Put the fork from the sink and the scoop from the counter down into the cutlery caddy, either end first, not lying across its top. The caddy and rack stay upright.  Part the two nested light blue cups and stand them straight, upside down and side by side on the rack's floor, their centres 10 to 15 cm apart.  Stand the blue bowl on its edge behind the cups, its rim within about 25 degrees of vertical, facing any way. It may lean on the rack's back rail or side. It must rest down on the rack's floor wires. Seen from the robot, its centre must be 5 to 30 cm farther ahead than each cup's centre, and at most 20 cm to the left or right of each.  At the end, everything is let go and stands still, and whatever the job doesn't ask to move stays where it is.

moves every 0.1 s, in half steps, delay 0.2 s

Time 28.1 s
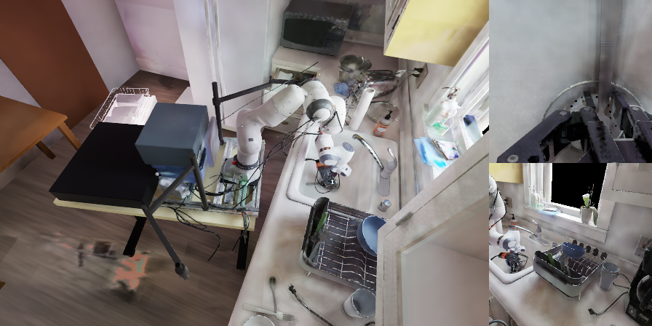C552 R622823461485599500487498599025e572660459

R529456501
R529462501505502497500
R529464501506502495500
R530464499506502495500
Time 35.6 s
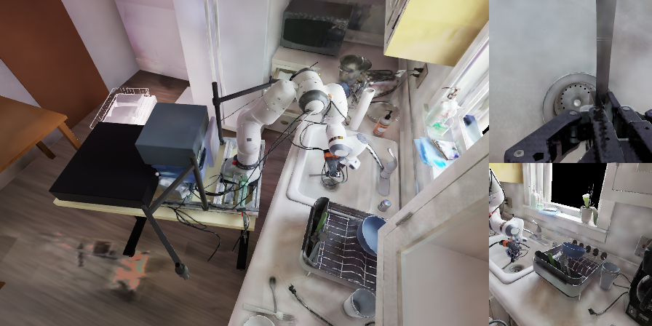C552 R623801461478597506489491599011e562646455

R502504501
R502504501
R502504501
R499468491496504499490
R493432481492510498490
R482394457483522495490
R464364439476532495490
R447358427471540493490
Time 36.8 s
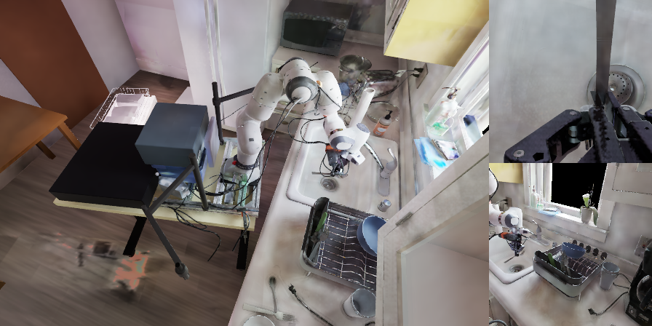C552 R621779446486599491514511598011e545632456

R438400429471544487490
R441402428471544487490
R442400428469544484490
R444398429469544484490
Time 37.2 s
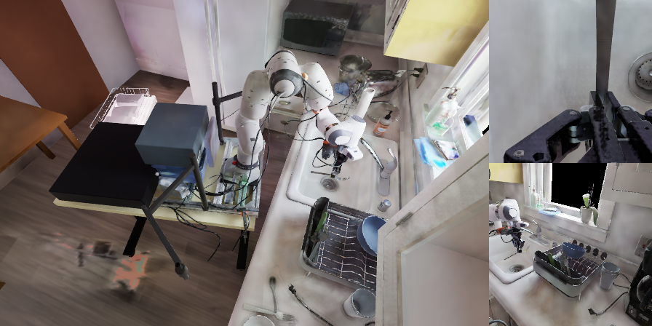C552 R615765434491597476536525590011e531625453

R444398429467544484490
R445396427467544484490
R446394423468544482490
R445394420466542481490
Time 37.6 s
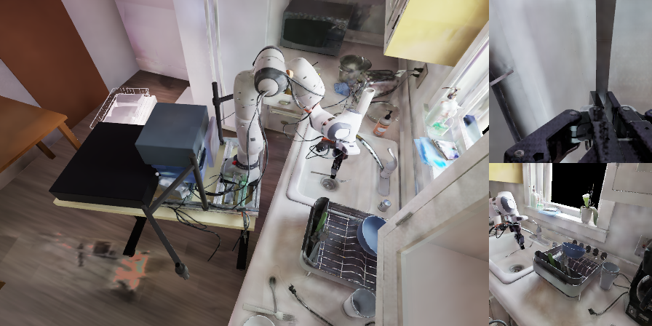C552 R609752423493592462557535574011e518621450

R445392420466542481490
R446394423466542481490
R447396425464542481490
R447400425464540481490
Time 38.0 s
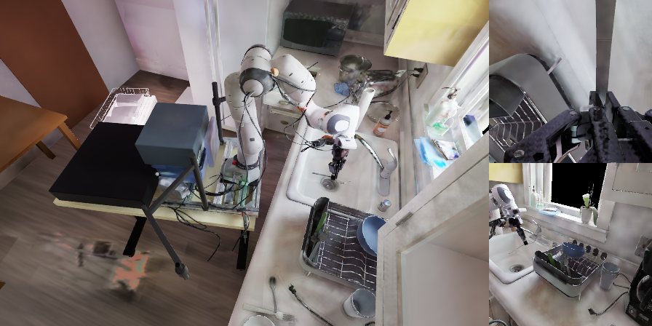C552 R604738411493586449575538554011e506620449

R447404425462540482490
R447408427462540482490
R449412428462540482490
R451418429460538481490
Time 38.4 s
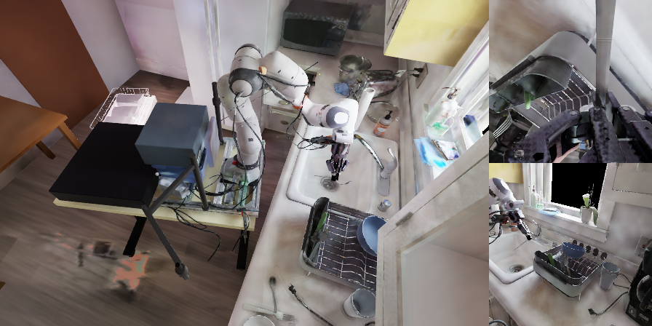C552 R598725400490576436588537530011e499620449

R451422429460538481490
R453428429460538481490
R455432430460536481490
R456438430460536481490
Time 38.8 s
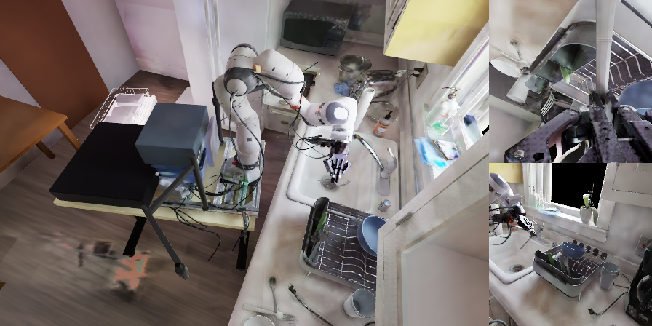C552 R593716390485564424595529506011e495620450

R458442433458536481490
R460448433457536483490
R462456434457536483490
R465474435457536485490
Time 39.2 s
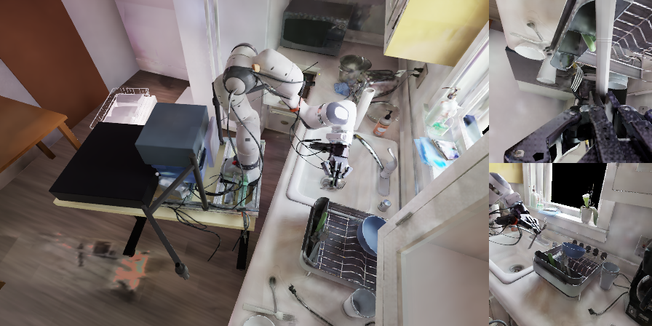C552 R588709381480552417598518487011e496620451

R468488434457534485490
R481524452469526491490
R492554470480516498490
R498556485489510503490
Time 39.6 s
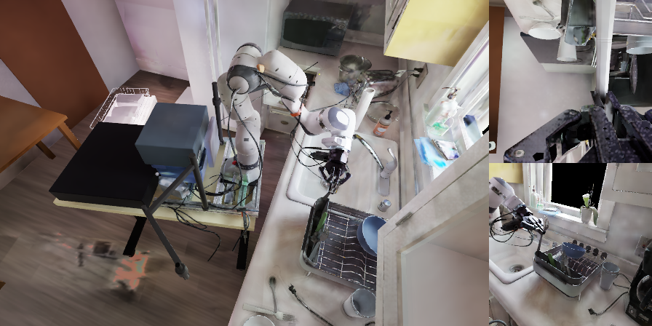C552 R582706372471538412595502470011e500620452

R502566492492506506490
R502568492496504505490
R502568492498504506490
R502548492
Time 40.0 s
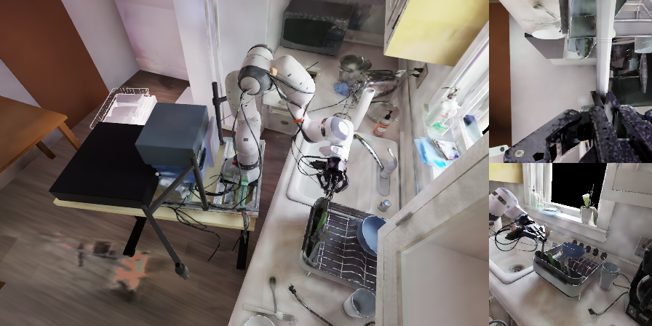C552 R581717370468532411594498465011e511620450

R502542492
R504536493
R507534492
R505532491
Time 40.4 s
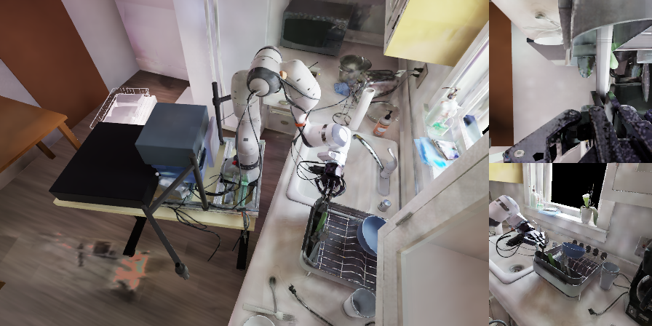C552 R581725370467532411593498464011e518621449

R505524491
R505520491
R507518492
R507518492
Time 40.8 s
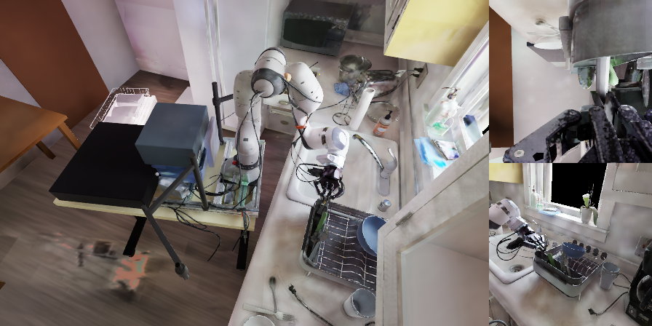C552 R581729370467532411593498464011e521622449

R507520492
R507520492
R507514490
R507508490
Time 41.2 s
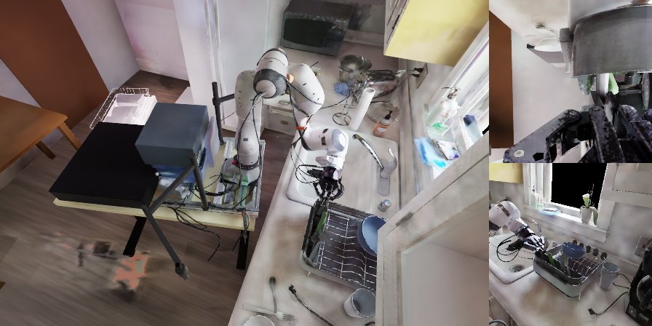C552 R581731370467532411593498464011e523622449

R507504490
R507502490
R507502492
R507500492
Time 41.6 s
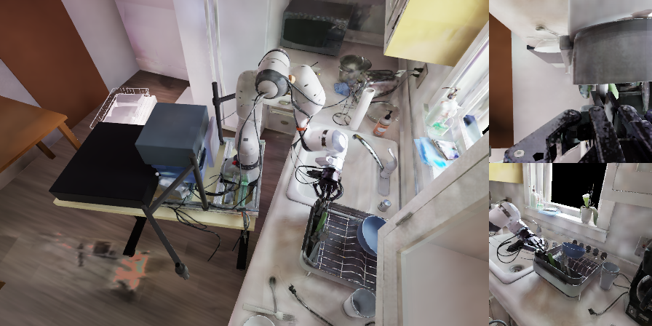C552 R581732370467531411593498464011e524623448

R504500495
hold
hold
hold
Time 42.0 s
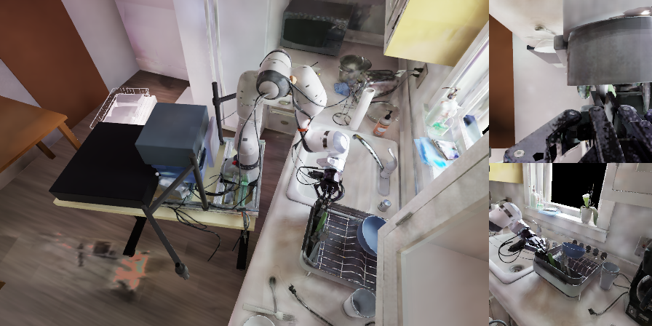C552 R581733369466531411593499464011e525623448

hold
hold
hold
hold
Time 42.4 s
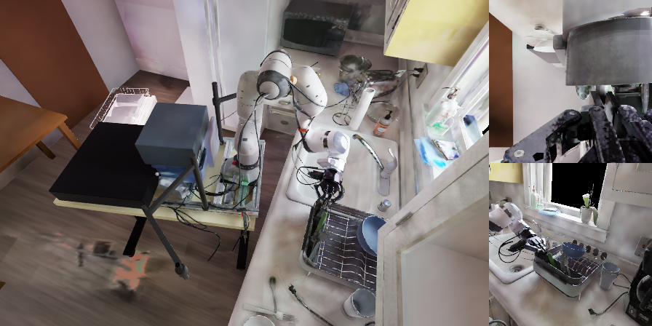C552 R582733369466531411593500464011e526623448

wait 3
R498500501501500498516
R498500501501500498516
R498500501501500498516
R498500501501500498507
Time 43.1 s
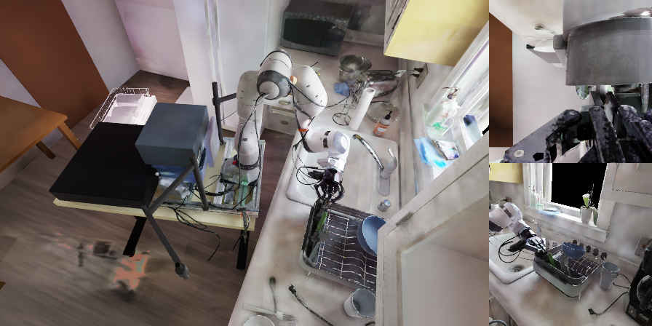C552 R582733369466531411593500464020e526623448

hold
hold
hold
hold
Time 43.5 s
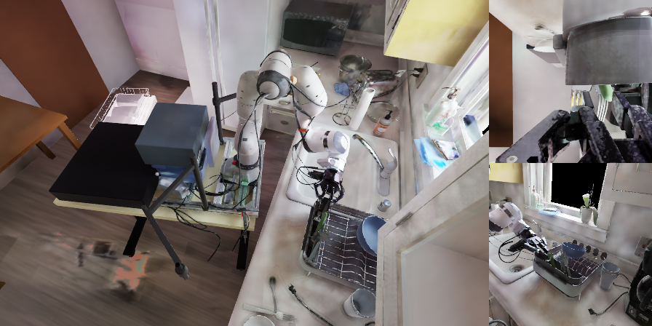C552 R582732369466531411593500464027e525623448

R497502503
R495502503
R495502503
R508494509502502501500
R519488514504504499500
R550484507513510498506
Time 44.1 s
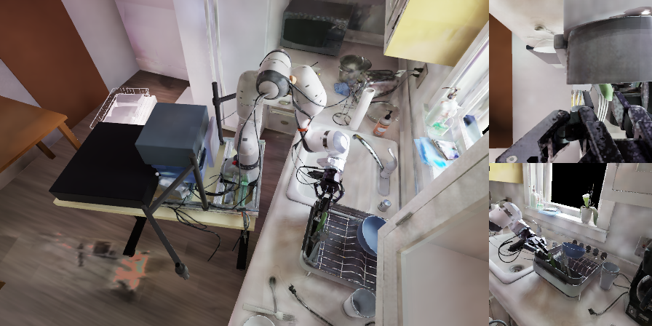C552 R581733369466532412593500464027e525623448

R578480497521516500506
R598480486525520499500
R609486477529520501500
R612496469529522502500
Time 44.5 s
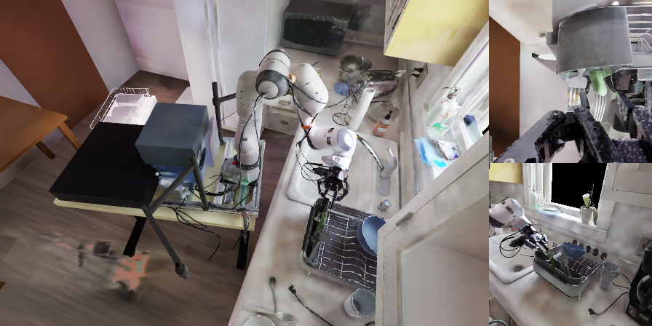C552 R588729371462541417591500458033e526623448

R611504465530522503500
R612510463530524503500
R612512463530524503500
R607512466528522504500
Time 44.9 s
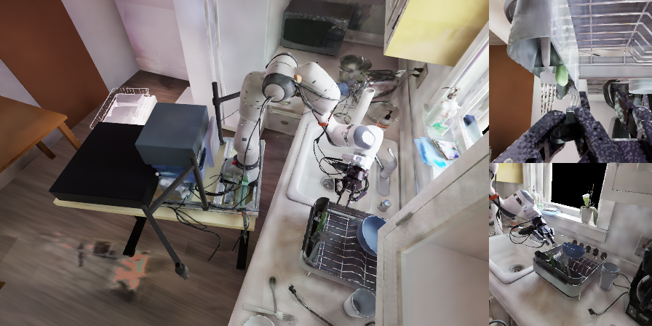C552 R602726368456555429586504450033e533626445

R577512473519518508500
R565520478517516512500
R556528481517514512500
R551530484517514512500
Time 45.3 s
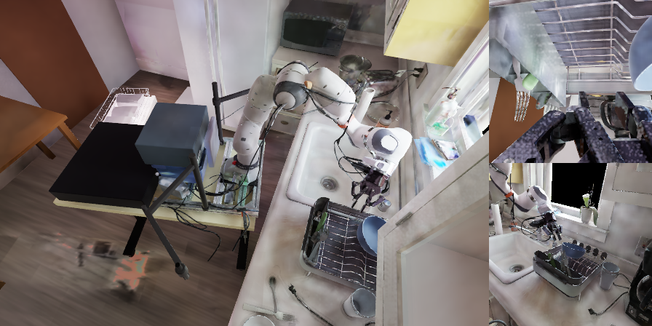C552 R614726364453565441582509444033e543632441

R545528482514512510500
R538526484511512512500
R533524489511510512500
R527524494509508511500
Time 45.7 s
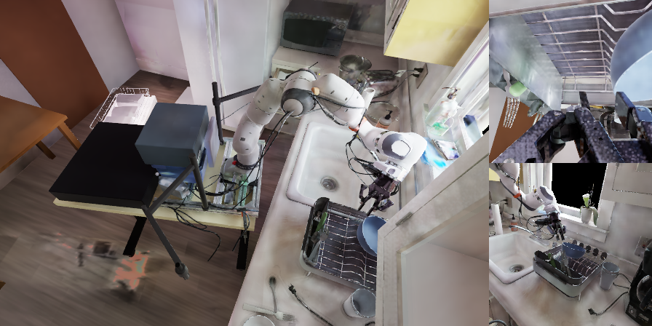C552 R620728362450570448580513441033e550637439

R525522495509508511500
R518520497507508511500
R516522496507508511500
R516524496507506511500
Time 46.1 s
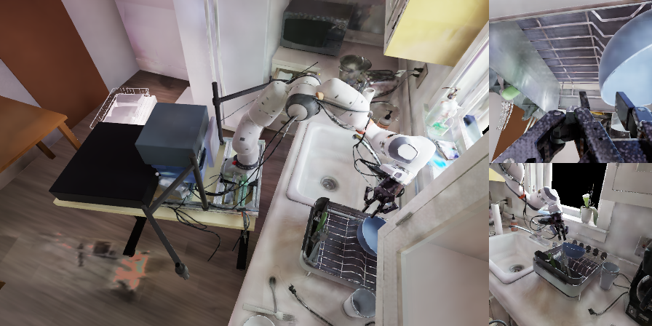C552 R624729361449571452578516440033e554640437

R511522497505506510500
R506520500503504509500
R501518502503504511500
R499516504503504511500
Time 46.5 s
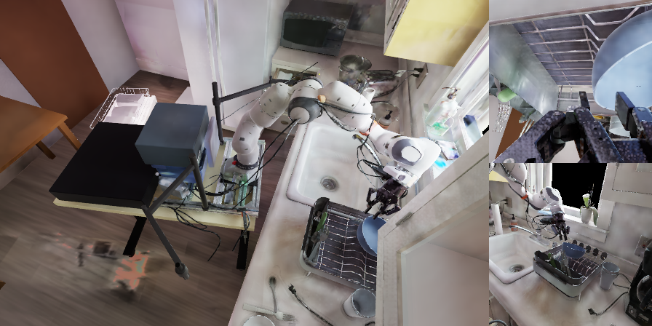C552 R626730360448572454578517439033e556642436

R499516504503504511500
R499516504501504511500
R503516503501504509500
R503512503
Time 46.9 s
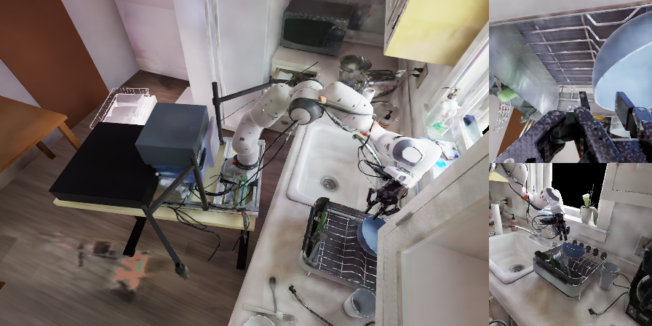C552 R625730360446572455577519439033e557644435

R505506504
R503498503
R501494502
R499494502
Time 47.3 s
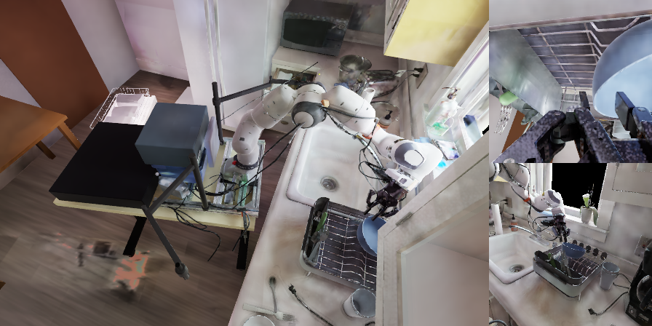C552 R626733360444570456575522438033e560647435

R496496501
R496498501
R494498500
R494498500
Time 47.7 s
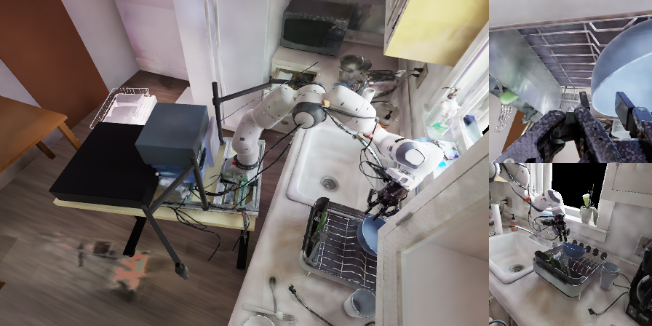C552 R626732360444570456575522438033e560647435

R494498500
R496498501
R496498501
R495498503
R497498503
R478520489
R463538478
R457550470
R469544472
R480534477497496495500
R489524482495496494500
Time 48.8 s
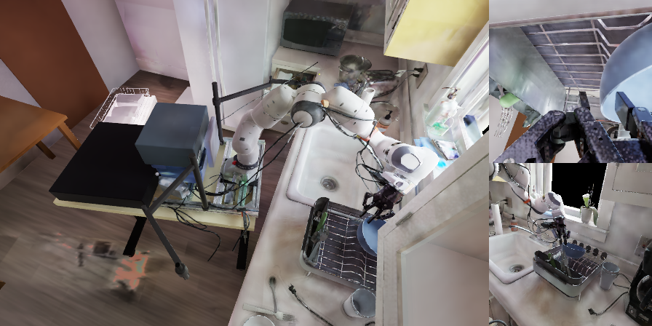C552 R621736358442569457574524437033e559646434

R496514486495496494500
R502508488495498494500
R504504487495498494500
R506504487494498494500
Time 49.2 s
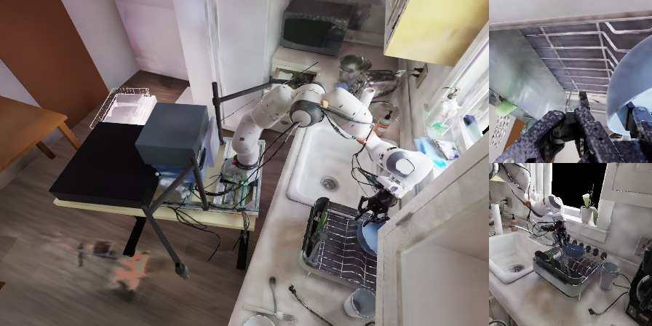C552 R618739357442570458574525438033e558645434

R508504488494498494500
R508504488494498494500
R505504489495498496467
R504502493497498497467
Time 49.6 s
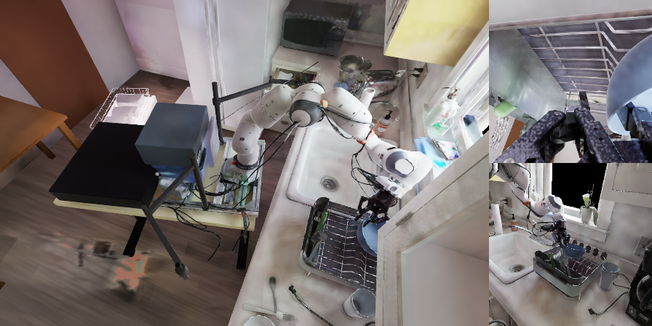C552 R618740356443570457575523438033e558645434

R503502497499500498470
R502500501501500498481
R501500502500500500491
R499500502500500500495
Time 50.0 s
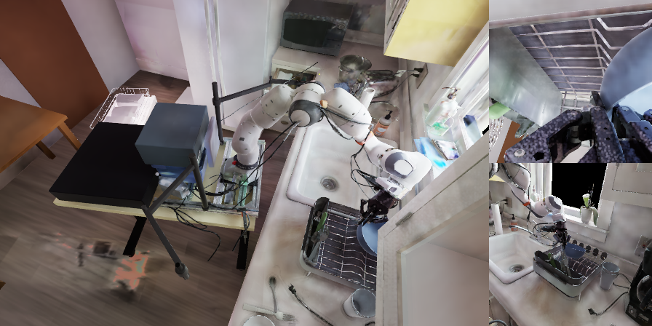C552 R619740355445570455576520438006e557644434

R499502502500500500495
R499502502502500501495
hold
hold
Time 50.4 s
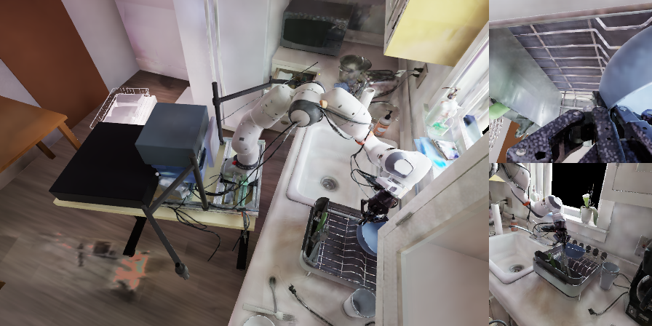C552 R619740355445570455576520438006e557644433

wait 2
R494498505
R490496505
R485492508
R481490509
R481478509
R483466507
R488462505
R493460502
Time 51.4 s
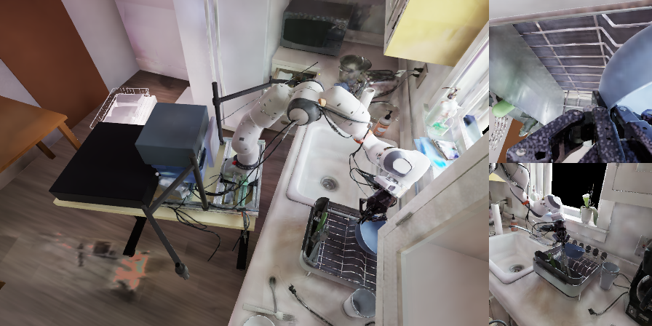C552 R617738356445570456576521438006e555642434

R495470503
R493478502
R493484502
R493488502
